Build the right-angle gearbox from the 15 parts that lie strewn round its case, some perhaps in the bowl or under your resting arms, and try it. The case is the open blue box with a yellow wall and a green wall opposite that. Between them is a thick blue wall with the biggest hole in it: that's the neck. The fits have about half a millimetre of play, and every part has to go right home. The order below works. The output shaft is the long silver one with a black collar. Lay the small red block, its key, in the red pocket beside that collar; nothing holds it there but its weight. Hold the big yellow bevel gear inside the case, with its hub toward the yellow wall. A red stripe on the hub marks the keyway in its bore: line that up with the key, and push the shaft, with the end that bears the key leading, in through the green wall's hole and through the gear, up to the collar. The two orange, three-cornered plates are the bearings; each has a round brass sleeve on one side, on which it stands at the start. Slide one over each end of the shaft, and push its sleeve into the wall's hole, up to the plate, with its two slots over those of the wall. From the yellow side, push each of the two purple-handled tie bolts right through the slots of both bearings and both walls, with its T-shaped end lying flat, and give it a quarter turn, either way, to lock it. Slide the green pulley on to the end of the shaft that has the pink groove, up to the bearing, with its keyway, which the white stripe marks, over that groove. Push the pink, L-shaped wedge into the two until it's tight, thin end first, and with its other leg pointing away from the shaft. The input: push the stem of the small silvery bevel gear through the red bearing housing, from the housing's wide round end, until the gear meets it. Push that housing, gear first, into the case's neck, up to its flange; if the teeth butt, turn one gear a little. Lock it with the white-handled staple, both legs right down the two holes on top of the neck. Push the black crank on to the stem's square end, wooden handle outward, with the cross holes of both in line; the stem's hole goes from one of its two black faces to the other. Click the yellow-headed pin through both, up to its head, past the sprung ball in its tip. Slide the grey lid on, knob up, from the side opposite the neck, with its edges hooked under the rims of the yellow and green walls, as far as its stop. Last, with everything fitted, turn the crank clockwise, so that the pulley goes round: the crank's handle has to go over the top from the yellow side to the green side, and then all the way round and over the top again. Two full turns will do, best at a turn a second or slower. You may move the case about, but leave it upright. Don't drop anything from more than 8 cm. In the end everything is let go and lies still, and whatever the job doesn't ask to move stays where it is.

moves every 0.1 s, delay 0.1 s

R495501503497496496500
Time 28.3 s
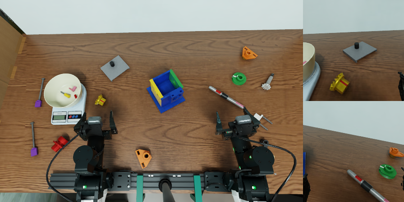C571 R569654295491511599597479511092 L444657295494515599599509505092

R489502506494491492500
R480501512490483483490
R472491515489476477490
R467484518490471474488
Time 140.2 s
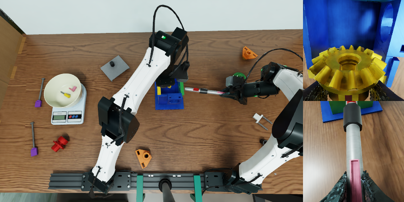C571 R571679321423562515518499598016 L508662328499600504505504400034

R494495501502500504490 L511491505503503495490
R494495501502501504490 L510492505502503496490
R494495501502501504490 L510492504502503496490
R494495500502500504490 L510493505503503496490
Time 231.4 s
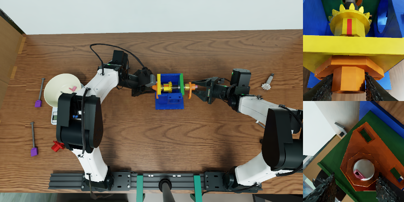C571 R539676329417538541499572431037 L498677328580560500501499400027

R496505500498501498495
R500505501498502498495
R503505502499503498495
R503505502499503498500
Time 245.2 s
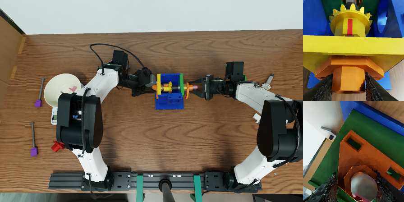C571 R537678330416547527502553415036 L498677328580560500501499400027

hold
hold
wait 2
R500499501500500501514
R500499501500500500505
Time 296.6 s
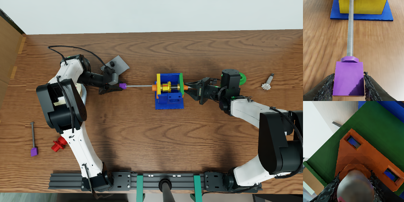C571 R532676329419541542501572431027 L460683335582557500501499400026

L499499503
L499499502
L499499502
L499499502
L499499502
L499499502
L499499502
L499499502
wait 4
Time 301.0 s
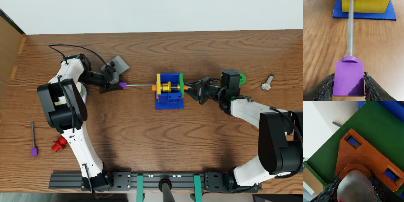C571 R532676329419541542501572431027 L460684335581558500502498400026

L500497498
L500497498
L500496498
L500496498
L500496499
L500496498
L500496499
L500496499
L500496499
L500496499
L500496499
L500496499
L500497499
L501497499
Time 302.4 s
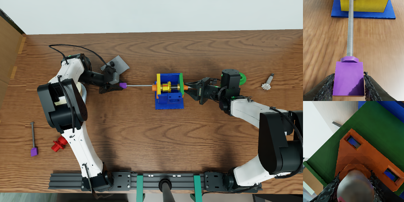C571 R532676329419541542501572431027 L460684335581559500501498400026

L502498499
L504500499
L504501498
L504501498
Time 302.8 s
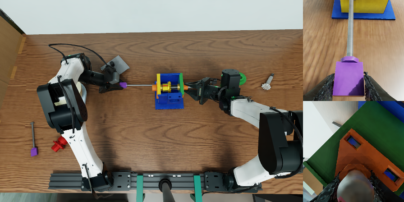C571 R532676329419541542501572431027 L461683335581559500500499400026

L502501500
hold
hold
hold
L502501500
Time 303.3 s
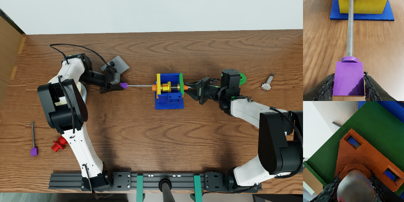C571 R532676329419541542501572431027 L461683335581559500500499400026

L504500500
L504500500
L504499500
L504499500
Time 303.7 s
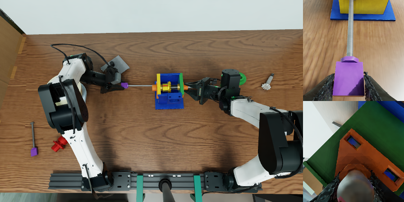C571 R532676329419541542501572431027 L462683335581559500500499400026

L504499500
L505499500
L506499500
L508499500
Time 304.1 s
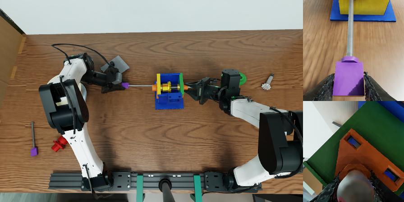C571 R532676329419541542501572431027 L464684335580560500500499400026

L509499500
L509498499
L509498499
L512498500
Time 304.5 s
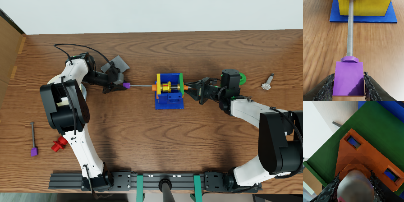C571 R532676329419541542501572431027 L465684335580560500501499400026

L514498500
L516498499
L500500500500500500490
hold
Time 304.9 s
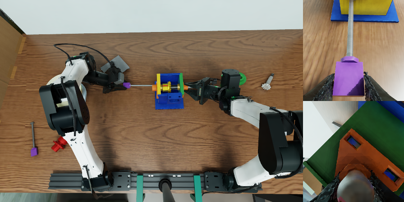C571 R532676329419541542501572431027 L465684335579562501502500400026

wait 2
L498500501
L495500501
L489500501
L485501502
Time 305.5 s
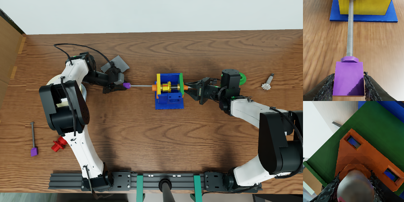C571 R532676329419541542501572431027 L465683334579562500501499400026

L485502505
L484503505
L485505504499499497490
L485508503498499497490
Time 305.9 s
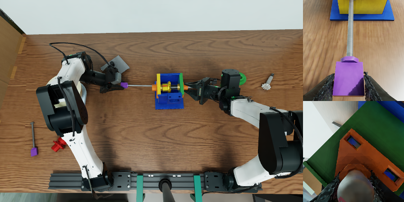C571 R532676329419541542501572431027 L462681334579562500500501400026

L487510504499499497490
L493509504499499497490
L499507504499500497490
L501507504499499497490
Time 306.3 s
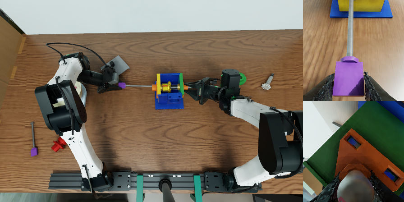C571 R532676329419541542501572431027 L460681334579561500500500400026

L503507504499499497490
L502508503498499498490
L500508503498499498490
L500508503498499498490
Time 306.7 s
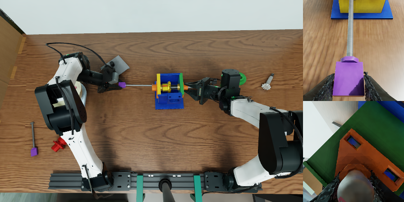C571 R532676329419541542501572431027 L460681335580561500500501400026

L500508503498499498490
L500508503498499498490
L500508503498499498490
L500507503
L500504502
L499501502
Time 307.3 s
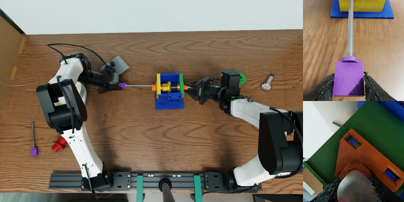C571 R532676329419541542501572431027 L460683335580559499500499400026

hold
hold
hold
hold
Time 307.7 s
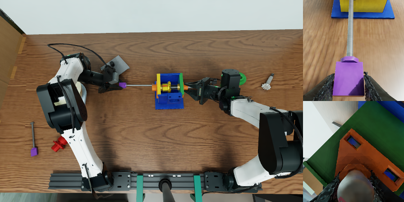C571 R532676329419541542501572431027 L460683335581559500500500400026

L501502500500499498490
L502502500499499495490
L503503499499500493490
L504504498499500493490
L503501499501500495490
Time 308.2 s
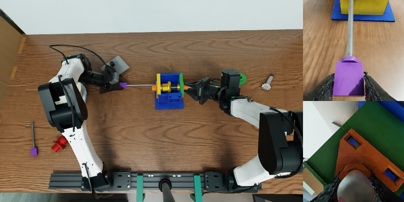C571 R532676329419541542501572431027 L461684335583555499501498400026

L501498500502500497490
L500498499
L499499498
L499499498
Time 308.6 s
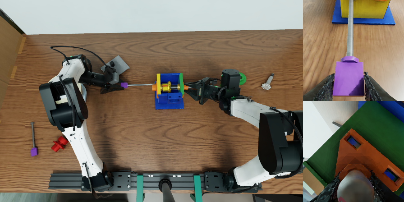C571 R532676329419541542501572431027 L462684336585553500501498400026

L499500498
L499500498
L499500498
L499500498
L499500498
L499500498
L499500498
L499500498
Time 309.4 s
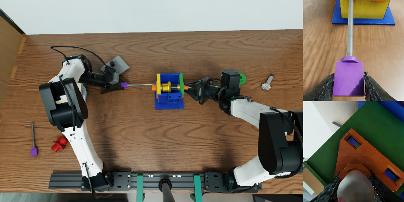C571 R532676329419541542501572431027 L462684336585553500500499400025

L499500498
L499500498
L499500498
hold
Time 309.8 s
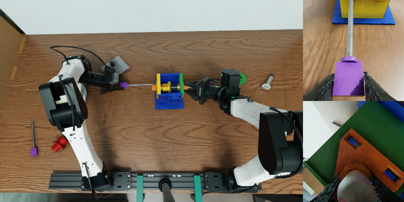C571 R532676329419541542501572431027 L462684335585553500500500400025

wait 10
L501499500
L502499500
L502498501
L502498502
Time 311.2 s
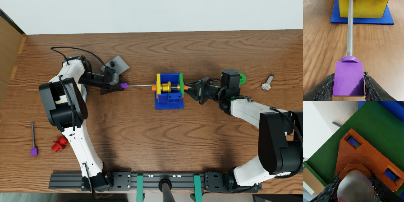C571 R532676329419541542501572431027 L462685335585552500500498400026

L502498502
L502498502
L502498502
L501498502
L502498502
L501498502
L501498502
L502498502
L501498502
L502498502
L502498502
L501498502
L501498502
L502498502
L502498502
L501498502
L502498502
L502498502
L501498502
L502498502
L502498502
L501498502
L501498502
L501498502
L502498502
L501498502
L501498502
L502498502
L501498502
L502498502
L502498502
L501498502
L501498502
L502498502
L501498502
L501498502
L501498502
L502498502
L502498502
L501498502
L501498502
L502498502
L502498502
L501498502
L501498502
L501498502
L501498502
L501498502
L501498502
L502498502
L502498502
L501498502
L500498502
L500498502
L500498502
L501498502
L501498502
L500498502
L500498501
L500498501
L501498501
L501498501
L500498501
L500498501
L501498501
L501498501
L500498501
L500498501
L500498501
L501498501
L501498501
L501498501
L500498501
L500498501
L500498501
L501498501
L501498501
L500498501
L500498501
L500498501
L500498501
L501498501
L501498501
L502498501
L502498500
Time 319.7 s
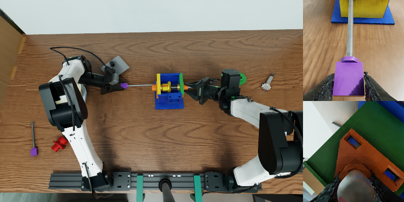C571 R532676329419541542501572431027 L462685335585552500501499400026

L502498500
L502497499
L502497499
L502497500
L502498499
L502497500
L502497499
L502498499
L502497499
L502497500
L502497500
L502497500
L502497500
L502497500
L502498500
L502498500
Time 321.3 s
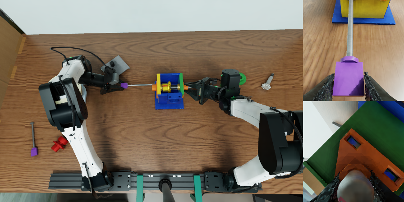C571 R532676329419541542501572431027 L462684335585552500501499400026

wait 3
L501500499
hold
L502500499
L502500499
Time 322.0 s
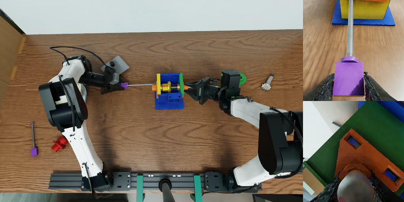C571 R532676329419541542501572431027 L462684335585553500501499400026

hold
hold
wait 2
L501501499
L502501499
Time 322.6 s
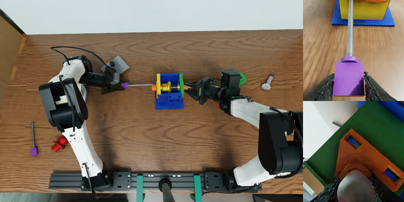C571 R532676329419541542501572431027 L463684335585553500501499400026

L504500499
L505500499
L507500500
L509501499
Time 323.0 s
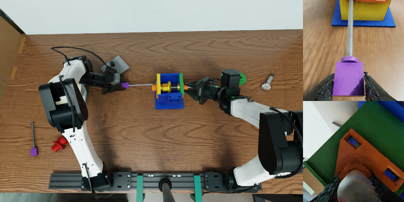C571 R532676329419541542501572431027 L463684335585552501501500400026

L507501499
L508502499
L510502500
L508502499
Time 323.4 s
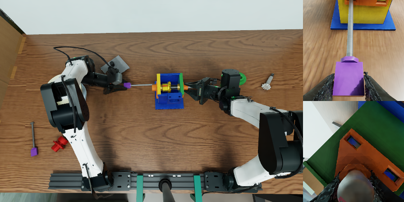C571 R532676329419541542501572431027 L466684335585552500501500400026

L507501500
L507501500
L507501500
L508500499
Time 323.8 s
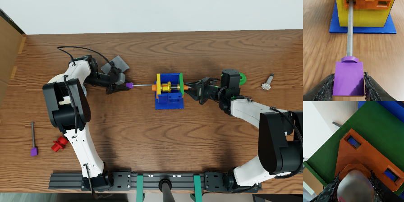C571 R532676329419541542501572431027 L469684335585552500500500400026

L508501499
L507501499
L507501499
L507501500
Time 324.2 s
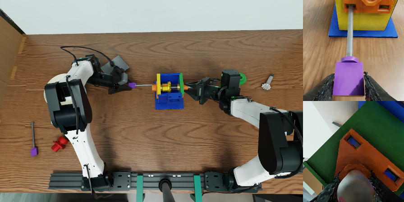C571 R532676329419541542501572431027 L471684335585552500501500400026

L507501500
L508500499
L508501499
L507501499
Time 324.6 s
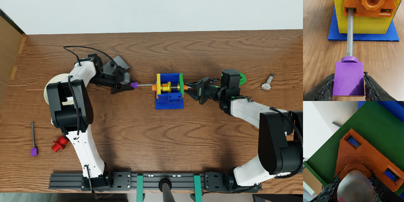C571 R532676329419541542501572431027 L474683335585552500501500400026

L507501500
L507501500
L507501500
L508500499
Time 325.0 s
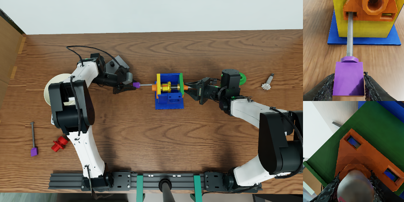C571 R532676329419541542501572431027 L477683335585552500501500400026

L508500499
L507500499
L507500499
L507501500
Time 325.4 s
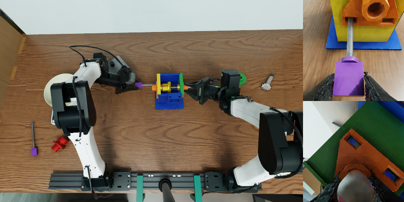C571 R532676329419541542501572431027 L480683335585553500501499400026

L507501500
L508501500
L508500500
L507500499
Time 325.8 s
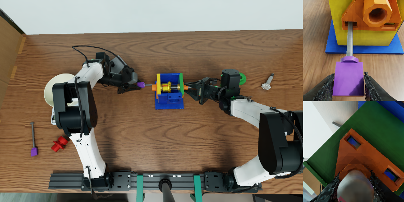C571 R532676329419541542501572431027 L482683335585553500501499400026

L507500499
L507500500
L507501500
L508501500
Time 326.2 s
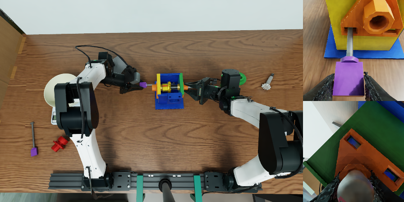C571 R532676329419541542501572431027 L485683335585553500501499400026

L508500500
L507500500
L507500500
L508500500
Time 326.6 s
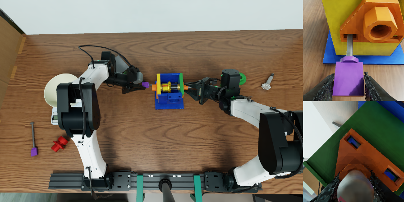C571 R532676329419541542501572431027 L488683335585553500501499400026

L507500500
L507500500
L507500500
L507500500
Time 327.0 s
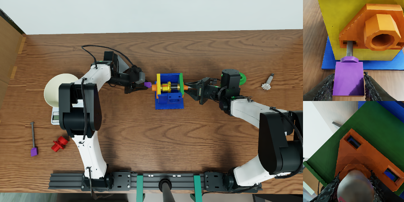C571 R532676329419541542501572431027 L490683335585553500501499400026

L508500500
L508500500
L507500500
L507500500
